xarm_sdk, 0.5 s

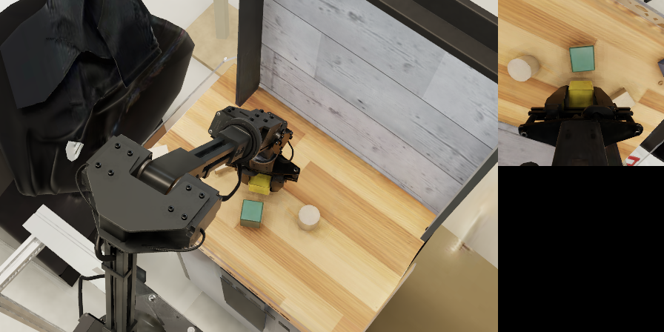R 292 17 43, 1 0 -100, -36 93 0, 30. Camera 11 -162 882, 31 22 -92, 58 -81 0
arm.set_servo_cartesian([291.7, 17.3, 43.4, -179.9, 0.8, -158.7])
arm.set_gripper_position(486)

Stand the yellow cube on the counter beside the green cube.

arm.set_servo_cartesian([286.5, 21.0, 22.1, -180.1, -0.3, -153.8])
arm.set_gripper_position(0)
